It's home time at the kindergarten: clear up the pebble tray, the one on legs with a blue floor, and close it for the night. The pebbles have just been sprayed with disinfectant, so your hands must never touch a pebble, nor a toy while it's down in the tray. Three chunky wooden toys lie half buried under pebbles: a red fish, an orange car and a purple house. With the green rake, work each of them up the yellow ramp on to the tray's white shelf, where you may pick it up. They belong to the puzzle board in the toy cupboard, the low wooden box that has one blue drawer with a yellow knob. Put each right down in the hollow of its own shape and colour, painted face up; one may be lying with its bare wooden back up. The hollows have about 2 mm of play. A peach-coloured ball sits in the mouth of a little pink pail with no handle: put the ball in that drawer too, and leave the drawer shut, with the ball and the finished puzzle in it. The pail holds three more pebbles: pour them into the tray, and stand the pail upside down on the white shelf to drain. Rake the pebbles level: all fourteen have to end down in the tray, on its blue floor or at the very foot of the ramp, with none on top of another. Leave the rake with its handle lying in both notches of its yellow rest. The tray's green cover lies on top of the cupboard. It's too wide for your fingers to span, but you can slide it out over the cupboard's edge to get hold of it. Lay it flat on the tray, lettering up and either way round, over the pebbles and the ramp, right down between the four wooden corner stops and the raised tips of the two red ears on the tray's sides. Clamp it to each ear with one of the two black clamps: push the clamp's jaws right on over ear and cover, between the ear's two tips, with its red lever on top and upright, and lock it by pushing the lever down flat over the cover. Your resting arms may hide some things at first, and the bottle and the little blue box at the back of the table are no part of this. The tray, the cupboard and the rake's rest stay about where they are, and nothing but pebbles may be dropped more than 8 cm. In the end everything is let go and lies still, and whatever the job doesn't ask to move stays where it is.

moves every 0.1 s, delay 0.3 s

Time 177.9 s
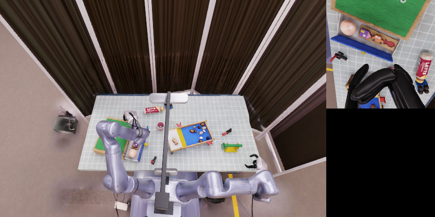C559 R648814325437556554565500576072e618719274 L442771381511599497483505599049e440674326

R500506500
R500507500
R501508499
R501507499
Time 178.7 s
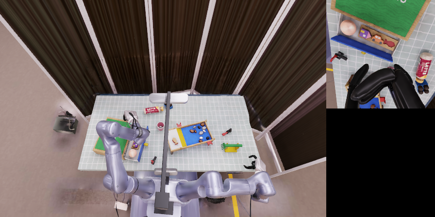C559 R648819325437556554565500576072e618724273 L442771381511599497483505599049e440674326

R500508499
R500507500
R500506500
R500507500
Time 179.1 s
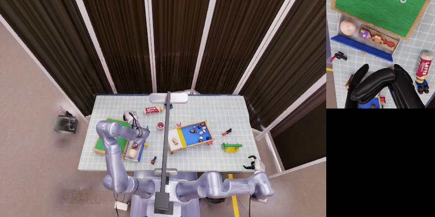C559 R648822325437556554565500576073e617727273 L442771381511599497483505599049e440674326

R500507499
R500507499
R500508499
R499507499
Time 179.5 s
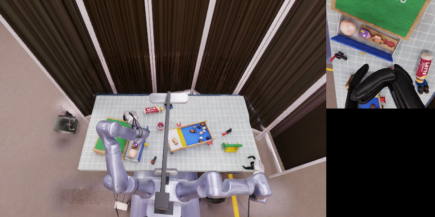C559 R648824325437556554565500576073e616730273 L442771381511599497483505599049e440674326

R499507499
R500507500
R500507500
R499507499
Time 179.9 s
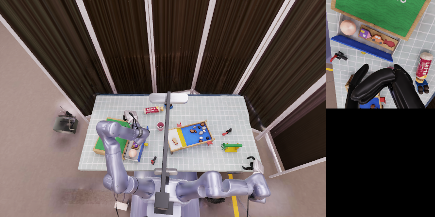C559 R648827325437556554565500576073e616733273 L442771381511599497483505599049e440674326

R499508499
R499507499
R500507499
R500508499
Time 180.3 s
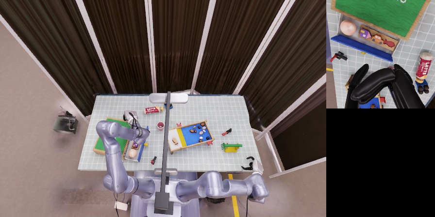C559 R648829325437556554565499576073e615735273 L442771381511599497483505599049e440674326

R499508499
R499505499
hold
hold
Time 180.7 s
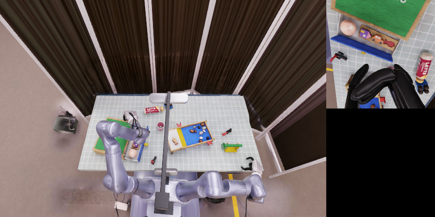C559 R648832325437556554565499576073e614738272 L442771381511599497483505599049e440674326

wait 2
R488500500500496500500
R476500501500491500500
R470499502500489500500
R472498503500489500500
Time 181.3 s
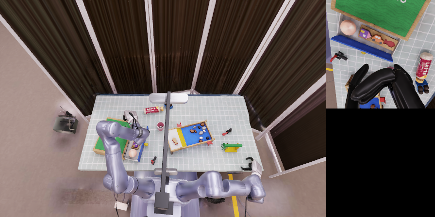C559 R648833325437556554564500576073e613739272 L442771381511599497483505599049e440674326

R472498503500489500500
R472498502501489500500
R471498502501489500500
R471499502500489500500
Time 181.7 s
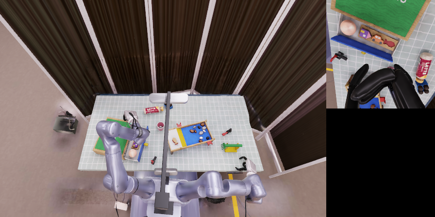C559 R636833325429556544553500585073e614738273 L442771381511599497483505599049e440674326

R471499501500490500500
R472498500501490500500
R471498501501490500500
R472498502500490500500
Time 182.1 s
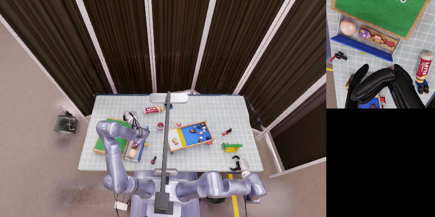C559 R624833326424556532539500592073e614738274 L442771381511599497483505599049e440674326

R471498504500491500500
R472498506501491500500
R471498508501492501500
R472499509501492500500
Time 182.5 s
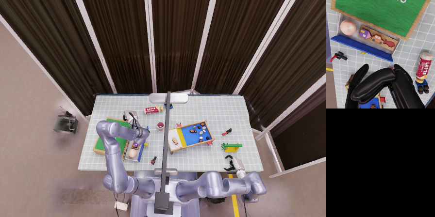C559 R613833326420556521526500596073e614737276 L442771381511599497483505599049e440674326

R472499508500492500500
R472499507500492500500
R472498506500493500500
R472499504500494500500
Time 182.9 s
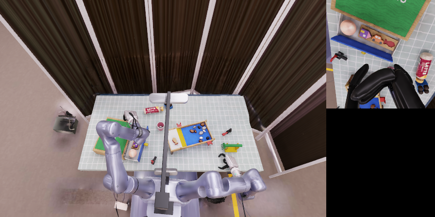C559 R601833328418556512515500599073e614736279 L442771381511599497483505599049e440674326

R472499503500495500500
R471499503500495501500
R471498503500496501500
R471499503501496500500
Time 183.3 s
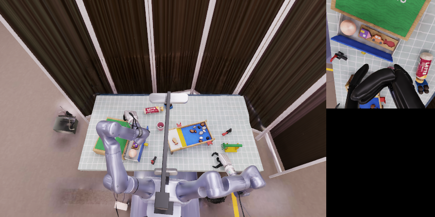C559 R590833330418556504505500600073e614736283 L442771381511599497483505599049e440674326

R470499503500496501500
R470499503500497501500
R473499503500498501500
R477499502500498501500
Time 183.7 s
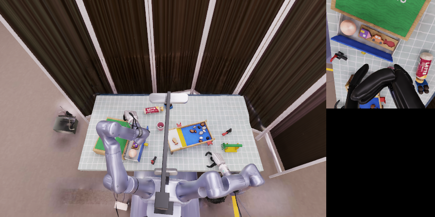C559 R577833331417556498498500600073e613736285 L442771381511599497483505599049e440674326

R482499503
R489499503
R491500502
R491500502
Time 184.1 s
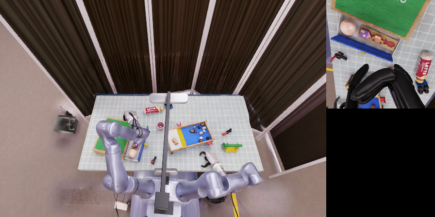C559 R568833331417556496495500600073e612737287 L442771381511599497483505599049e440674326

R490499502500499500500
R491499502
R492499502
R492500501
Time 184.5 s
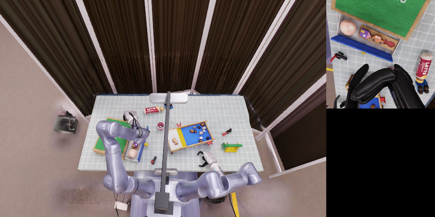C559 R564833332417556495494500600073e612739287 L442771381511599497483505599049e440674326

R492500502500499501500
R495499502
R498499502
hold
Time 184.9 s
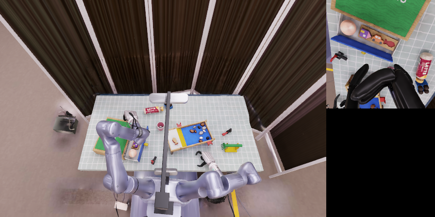C559 R561833332417556494493500600073e612739288 L442771381511599497483505599049e440674326

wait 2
R514498500 L507513498497498493505
R528497499 L514526496495496486505
R538497498 L516530494494496484500
R538496497 L516527494494496485500
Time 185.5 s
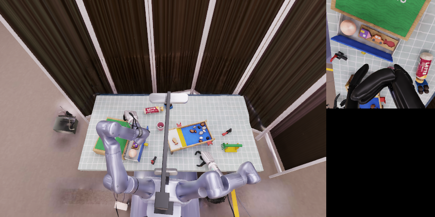C559 R561833332417555494493500600073e612739288 L442772381513599497483506598049e440674327

R530484498 L516523495494496485500
R522472498 L515521495494496486500
R512476500 L510514496496497491500
R509475500 L509511497497498492500
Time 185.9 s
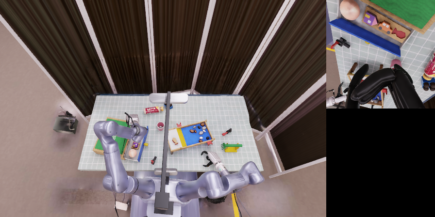C559 R574831331416555494493500600073e613734288 L448783379534594490479518596049e435678329

R507468499 L510511497497497491500
R509466501 L509511496497497492500
R504469503503497498500 L513512495496496490500
R499471504504494497500 L516515495494495486500
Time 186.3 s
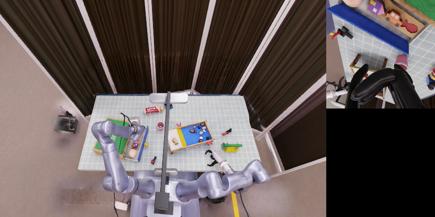C559 R578820330417555494493500600073e616724288 L453789378548587487478526594049e431681330

R493477507506490496493 L517515494494494485500
R489483508507488495493 L517513494494494485500e492507502
R484489509508486495489 L518511494494495485500e492507501
R482492510509485496491 L516510494494494486500
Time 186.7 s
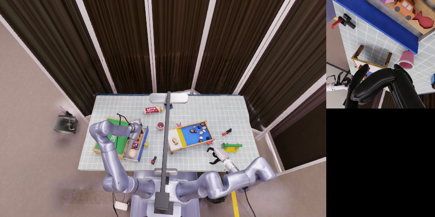C559 R579808332419557491487497599073e616713289 L458794376562577485478536591049e428684331

R480495511509484496489 L515508494494493486500
R478496511509484495492 L517506495494494485500
R478496512510484495489 L516505496494494485500
R478497511509484495493 L516504496494493485500
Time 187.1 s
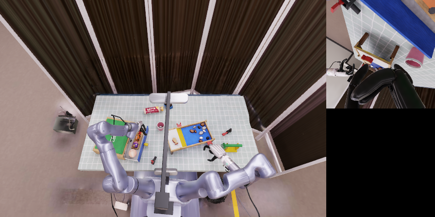C559 R572804335426564482467488594060e615711292 L465798374578561485479548585049e424687332

R478498511509484495500 L515502496494493486500
R478497511509484495500 L514500496494493486500
R479497511509483495500 L514498497493493485500
R479497511510483495500 L514497497493493484500
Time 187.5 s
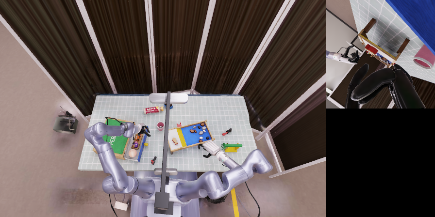C559 R564803339436572475445480581046e613712297 L471800372590542488482559578049e419691332

R479498511510484495500 L513496498493492485500
R478498510509484495500 L510495498493493486500
R478497511509484495500 L510493500494493486500
R478497511509483495500 L509492500493493486500e529493509
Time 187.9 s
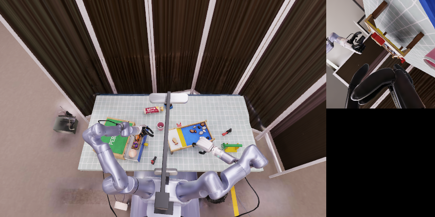C559 R555802344448580471427475563046e610712304 L477799370597522494489570571049e417693332

R479498511510483495500 L507491499493495486500e525497509
R479498512510484495500 L507491494495499488500
R479498511509484495500 L506490497493495487500
R478497511509483495500 L504490498493495487500
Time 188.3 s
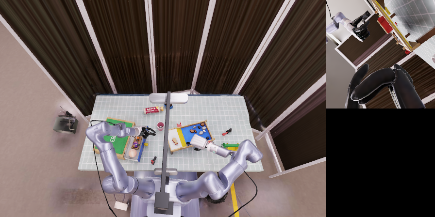C559 R547801348461587471413475541046e606712311 L481796371600501506496578562049e423692334

R478497511509483495500 L502489498494495487500
R478497511509484495500 L501487498493494486500
R478498511510484495500 L499486499493494486500
R479498511510483495500 L499486498493495487500
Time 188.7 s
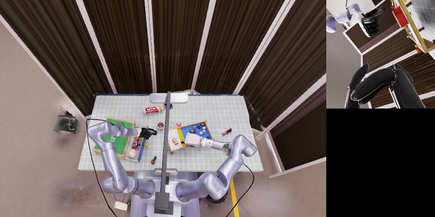C559 R539800353474593475404478517046e600711318 L483791370598483513507583555049e424694335

R479498511509483495500 L497485499493495486500
R478497511509483496500 L496484498493495486500
R477497510509483496500 L494484498492495486500
R478497509509483496500 L493482498492496485500
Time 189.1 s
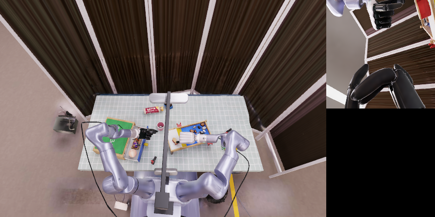C559 R530800357487598483401485492046e592711324 L483785370591466524520586547049e420698334

R478497509509483495500 L492483498493496486500
R478498510509484495500 L492484497493496488500
R486499506505490498500 L491484497494496488500
R495500500501496500500 L490485498495497489500
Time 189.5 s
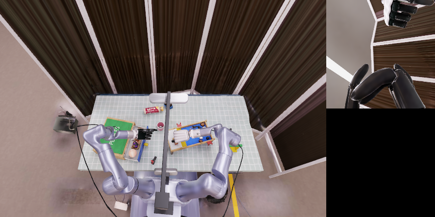C559 R522799362496600494406494468046e583711330 L481778370580451535535585539049e415702333

R500501498 L492488498495498491500
L494490498496499493500
L495493498497499494500
L495494498498499495500
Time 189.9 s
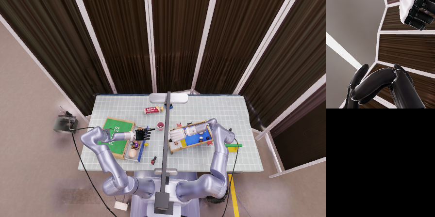C559 R517798364499600500410499457046e577712332 L477772369569443544546582534049e411705332

L496495498497499496500
L496494499498499496500
L496494499498499496500
L497496499498499497500
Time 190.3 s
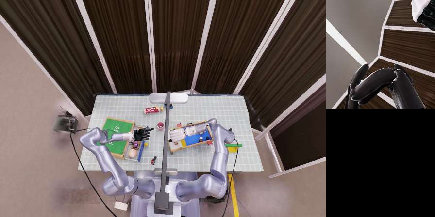C559 R517798364499600500410499456046e577712332 L475769369564440548552580531049e410707331

L499498499
hold
hold
hold
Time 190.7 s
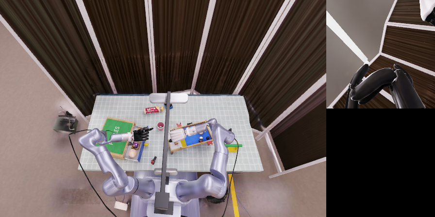C559 R517798364499600500410499456046e577712332 L474767368561438550555578529049e409707331

R501509500
R500516500
R500516499
R500512499
R500511500
R500510499
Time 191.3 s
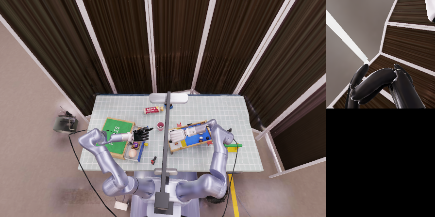C559 R518802364499600500410499456046e577715333 L474767368561438550555578529049e408707330

R500508499
R500505500
R500505500
R500506500
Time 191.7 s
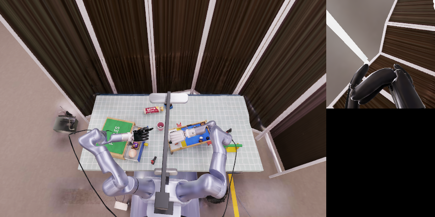C559 R518806364499600499410499456046e576719333 L474767368561438550555578529049e408707330

R500508500
R500505500
R500502499
hold
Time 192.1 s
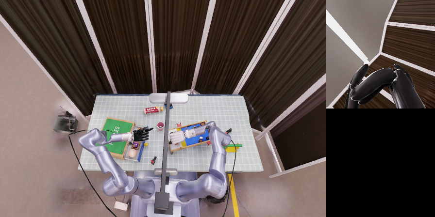C559 R518809364499600500410499456046e576722333 L474767368561438550555578529049e408707330

R500500500501500500460
R500500500501500500460
R500500501500501499480
R500500502500501499480
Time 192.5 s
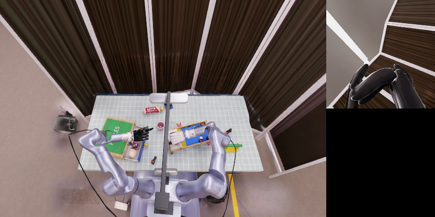C559 R518810363499600500410499456035e576723333 L474767368561438550555578529049e408707330

R501500502500500500480
R501500502
hold
hold
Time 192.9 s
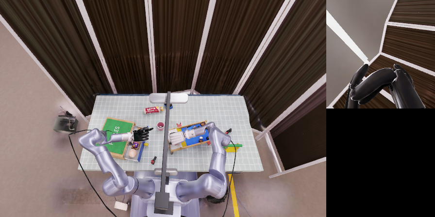C559 R518810363500600500410499456025e576722333 L474767368561438550555578529049e408707330

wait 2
R499487500500501500490 L509512500
R498475501499502501490 L518523500
R498471504 L520525499
R496477506498504504490 L520525500
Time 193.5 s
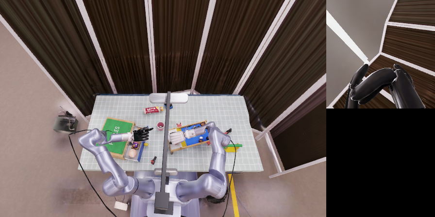C559 R518809363500600499410499456025e576722333 L474767368561438550555578529049e409708331

R494483505495506506490 L521527501
R494486505495506506490 L520526500
R494488505494506507490 L520525500500500500496
R494489506493507508490 L522527501
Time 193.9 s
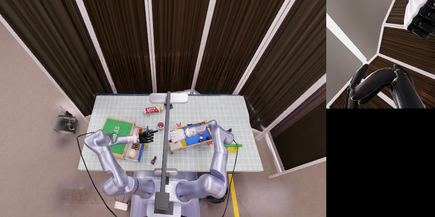C559 R517800364496600496408494460025e577715332 L482777368561438550556578529049e412717333

R493491504494507507490 L520525500
R491490504492509508490 L511514500
R490488506490511511490 L502504500
R490489508490511512490
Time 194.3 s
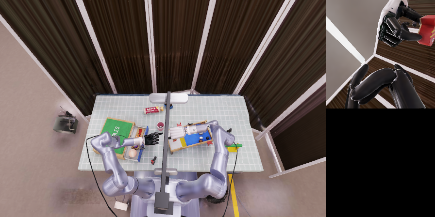C559 R514796365486598487406482470025e579718332 L491788368561438550556578529049e416727334

R489490506489511512490
R489489506489512512490
R489489506489512512490
R489490507489511511490
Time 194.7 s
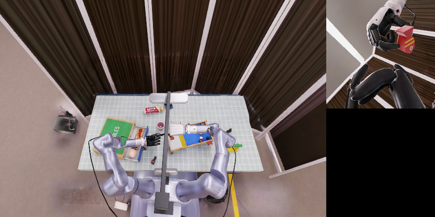C559 R511792368469592477407465487025e581721330 L493790367561438550556578529049e418730334

R489490507489511511490
R490491506490511511490
R492493505491509509490
R494494504492507507490
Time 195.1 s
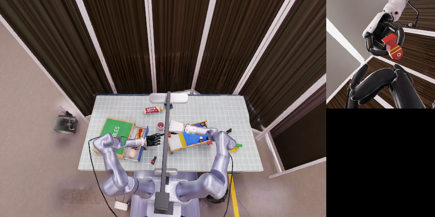C559 R506787370450581470414450508025e583725329 L493790368561438550556578529049e418730334

R496496503496505504490
R496497502496504504490
R496496503495505505490
R495495504495506505490
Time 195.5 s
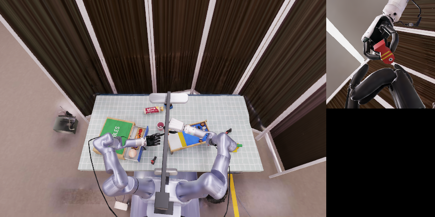C559 R504784372438571468422442524025e585728327 L493790368561438550556578529049e417730334

R495495503495506505490
R496496503496504504490
R498499502498502502490
hold
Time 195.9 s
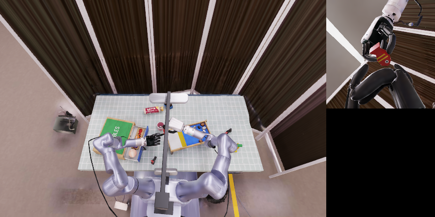C559 R502783373431565468428439533025e586729327 L493790368561438550556578529049e417730334

hold
hold
hold
hold
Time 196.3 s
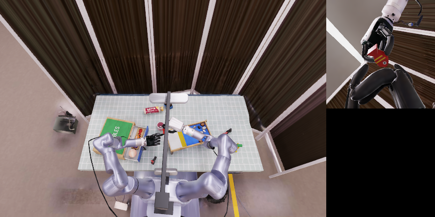C559 R501782373429562468430438536025e586730326 L493790368561438550556578529049e418730334

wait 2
L504496504
L508492507
L511489509501499500500
L511490508
L510490508501499500500
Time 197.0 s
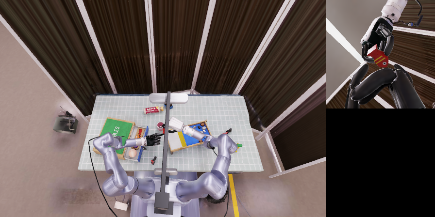C559 R501782373428562468430438536025e586730326 L493789368561438550555578529049e418729334

L510490509
L506494506
L503497502
L501500500500499500460
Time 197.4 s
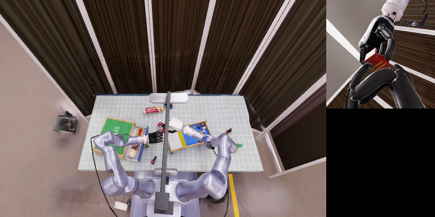C559 R501782373428562468430438536025e586730326 L497785372560438550555578531049e420726336

L501500500500499500460
L500500500500500500474
L500500500500500500474
L500500500500500500474
